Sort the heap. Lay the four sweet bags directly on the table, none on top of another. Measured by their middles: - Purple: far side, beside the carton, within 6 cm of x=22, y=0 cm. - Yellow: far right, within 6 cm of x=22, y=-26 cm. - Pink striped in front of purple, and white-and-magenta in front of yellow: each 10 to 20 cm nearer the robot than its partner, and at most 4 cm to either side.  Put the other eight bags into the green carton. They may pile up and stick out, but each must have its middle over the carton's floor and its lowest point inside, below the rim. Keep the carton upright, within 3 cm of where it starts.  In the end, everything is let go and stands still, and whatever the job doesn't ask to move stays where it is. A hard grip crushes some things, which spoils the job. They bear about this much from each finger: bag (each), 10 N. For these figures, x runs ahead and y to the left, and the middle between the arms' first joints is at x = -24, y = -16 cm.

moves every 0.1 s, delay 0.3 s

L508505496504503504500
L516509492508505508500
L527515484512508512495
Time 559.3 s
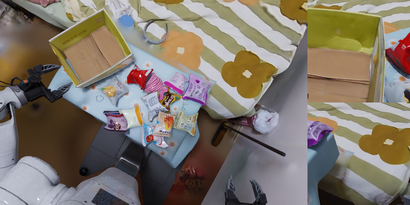C588 R587702190509557581599501489079e510680109 L414705291565557551562498422079e382678179

L532518480515510514495
L535520474516512515494
L534521471517512516500
L532521465516512516500
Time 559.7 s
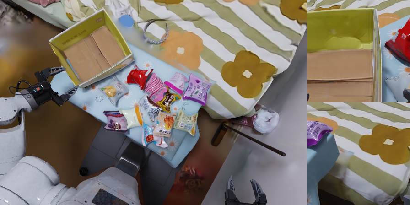C588 R587702190509557581599501489079e510680109 L422710287560558555553523418075e386676171

L531521461516512515500
L527521455516512515500
L525521451516512515500
L521523446515511515500
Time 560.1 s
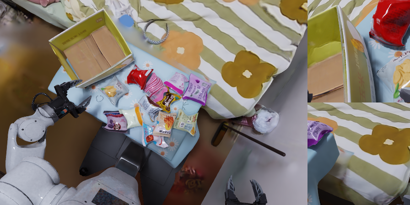C588 R587702190509557581599501489079e510680109 L433718275555558561528555422072e395668157

L520525443515511515500
L515530439514510514500e512457480
L513532437514510513500e496463490
L510536434512510514500
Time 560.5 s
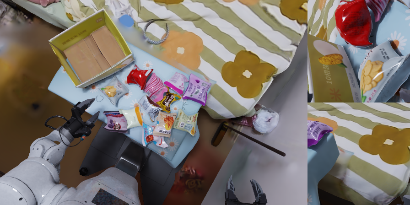C588 R587702190509557581599501489079e510680109 L441727256551554566498578437072e405653144

L509536436512509514500
L506522461506505507500e490494501
L503509484e489498503
L502500498
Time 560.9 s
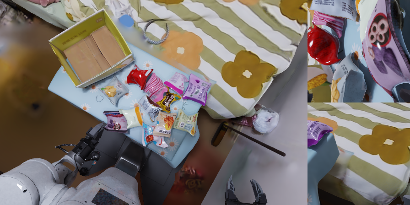C588 R587702190509557581599501489079e510680109 L445739233549549572472587459072e407643140

hold
hold
hold
hold
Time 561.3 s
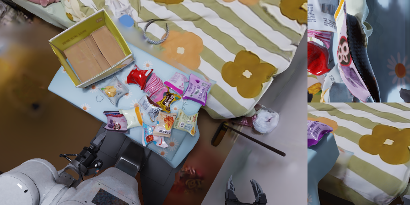C588 R587702190509557581599501489079e510680109 L446741229550550571471587459072e405643140

L507507508
L515513517
L522515527
L523517529e492534514
L518513525e488529515
L516509518
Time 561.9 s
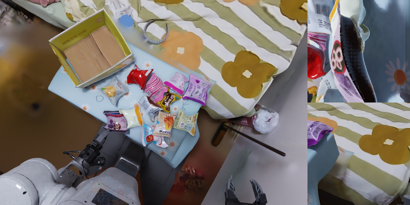C588 R587702190509557581599501489079e510680109 L450746233550551570471586458072e405648142

L511508514
L510507513
L506504509500500500495
L503500505500500500495e495504504
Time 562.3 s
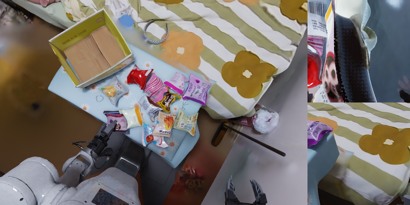C588 R587702190509557581599501489079e510680109 L456751241550550571471586459072e404658146

L501499502500500500494e494501502
L501498501501500500494
L501499501501500500494
L501499501500500500494
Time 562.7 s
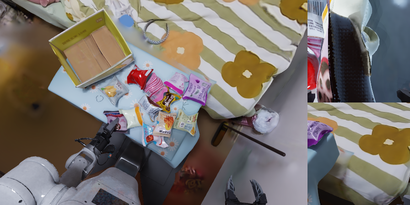C588 R587702190509557581599501489079e510680109 L457752243550551570471586458066e404660147

L501500500500500500494
L500499501500500500494
L500499501500500500494
L500500501500500500494
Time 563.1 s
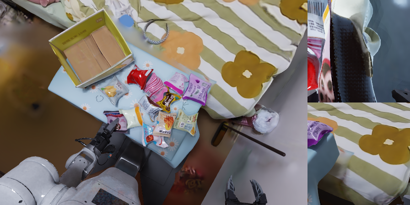C588 R587702190509557581599501489079e510680109 L457752243550551571471586459057e403660147

L500500500500500500494
L500500500500500500494
L500500500500500500494
L500500500500500500494
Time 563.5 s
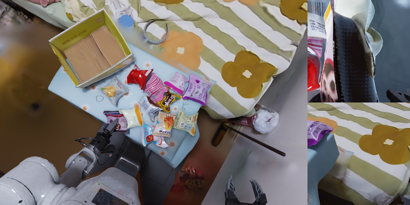C588 R587702190509557581599501489079e510680109 L457752243550551571471586459049e403660147

L500500500500500500494
L500500500500500500494
L500500500500500500494
L500500500500500500494
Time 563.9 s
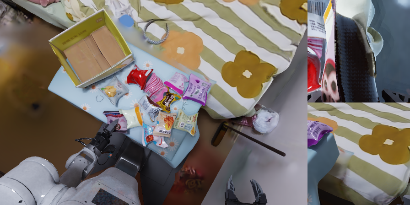C588 R587702190509557581599501489079e510680109 L457752243550551571471586459042e403660147

L500500500500500500494
L500500500500500500495
L500500500500500500495
L500499501500500500507
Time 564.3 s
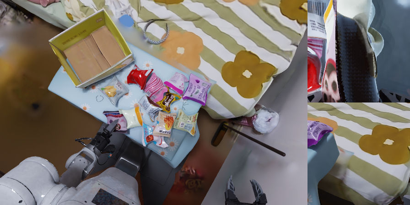C588 R587702190509557581599501489079e510680109 L457752243550550571471586459038e403660147

L500498501
L500498501
hold
L493496497
L486493495
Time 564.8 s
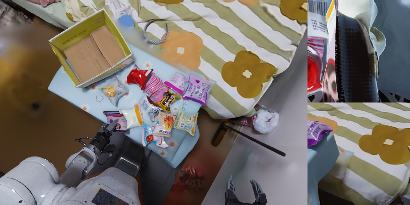C588 R587702190509557581599501489079e510680109 L457751244550550571471586459037e403660147

L480489493
L478486493
L484476495
L490467498500500501507e489470493
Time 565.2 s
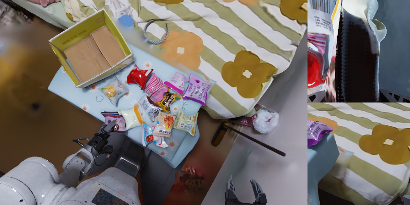C588 R587702190509557581599501489079e510680109 L453749242550550571471586459036e401656146

L496476500e492480496
L500491498
L501499498500500499507
hold
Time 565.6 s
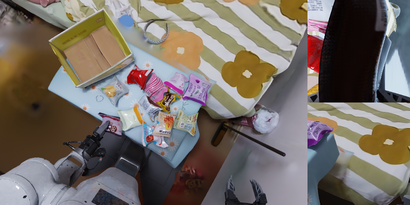C588 R587702190509557581599501489079e510680109 L449739241549550571471586459033e398649144

hold
L500500500500500500507
hold
hold
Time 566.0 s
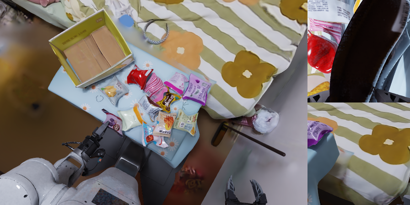C588 R587702190509557581599501489079e510680109 L449739241550550571471587459031e397647144

L500500500500500500507
hold
hold
L500500500500500500507
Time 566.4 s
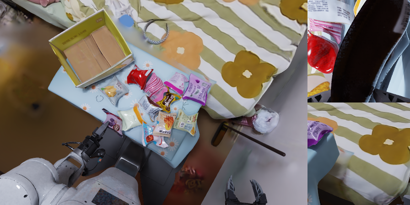C588 R587702190509557581599501489079e510680109 L449739241550550571471587459028e397647144

hold
hold
L499489508500500500507
L498478516
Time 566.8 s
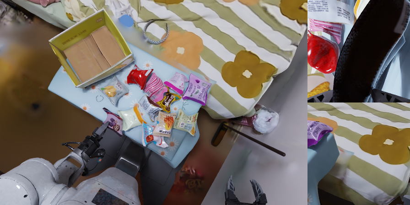C588 R587702190509557581599501489079e510680109 L449739241550550571471587459025e397647144

L497467531501498500500
L496464541501498501507
L496459550502498500500
L497457554502497500500
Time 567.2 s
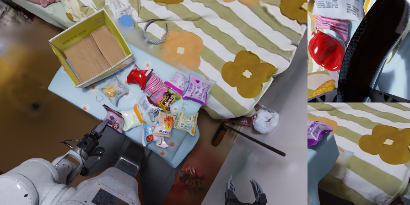C588 R587702190509557581599501489079e510680109 L448732247549551571472586457022e397647144

L497461558503496500507
L497464560503496500500
L496470563503494500500
L495471566503493499507
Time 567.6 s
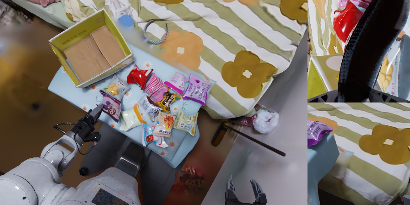C588 R587702190509557581599501489079e510680109 L447718266545552572473585455020e397656149

L496476567503493499500
L495480568503492500500
L496485567503490499500
L496488567502489499500
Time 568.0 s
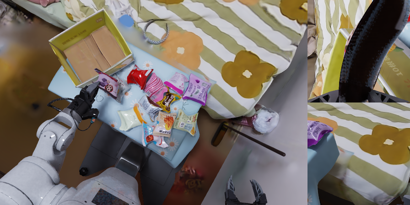C588 R587702190509557581599501489079e510680109 L444710290538552576477585453017e398676164

L496492567501489500507
L497491567502489500500
L497492566502488499500e515514565
L498492566501488499500e517508565
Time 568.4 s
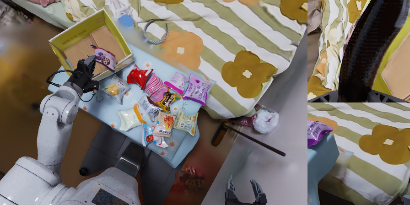C588 R587702190509557581599501489079e510680109 L441706316526552582484586451016e403692189

L498507558501490500500
L499520551501491500500
L499540528499494500500
L502546512
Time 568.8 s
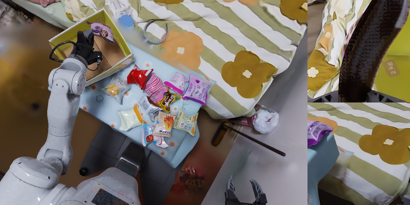C588 R587702190509557581599501489079e510680109 L439705342512550586493587451015e410697210

L501555501
L499558498
L498556496
L499550497
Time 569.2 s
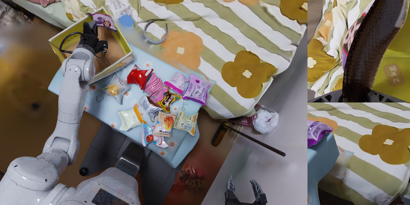C588 R587702190509557581599501489079e510680109 L439721350508548587495588452016e414698216

L499538498
L500528499
L502512501500500499540
L501506499499500500539
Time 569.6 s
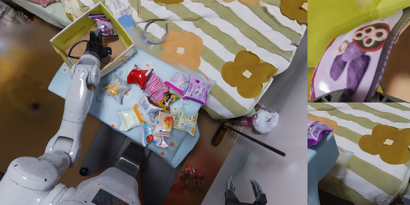C588 R587702190509557581599501489079e510680109 L438741349507550586495586450016e416698215

L501500501500500500526e496499502
L501499501501500500506
hold
hold
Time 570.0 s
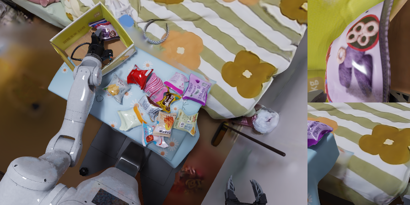C588 R587702190509557581599501489079e510680109 L438744349508551586496586450054e416698216

hold
hold
hold
hold
